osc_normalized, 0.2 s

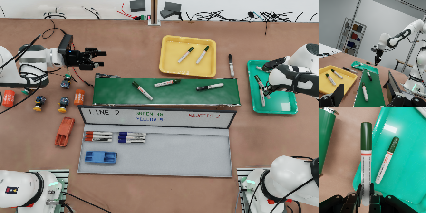R 432 -581 125, -4 1 -100, 32 -95 -2, 17. L 547 228 257, -1 -100 0, -94 1 35, 76. Camera 7 3 1092, 34 -3 -94, -1 -100 3

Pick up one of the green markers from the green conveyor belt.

[0.011, -0.212, -0.138, 0.001, -0.014, -0.226, 1.00, 0.000, 0.000, 0.000, 0.000, 0.000, 0.000, -0.71]
